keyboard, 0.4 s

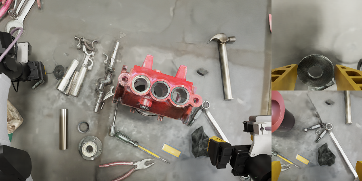R 280 494 -71, -3 89 45, 100 1 5, 94. L -323 775 138, -1 99 12, 99 -1 15, 47. Camera 808, 7 99 10, 100 -7 0

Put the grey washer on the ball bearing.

L> d28 r2 s39 e1 x5
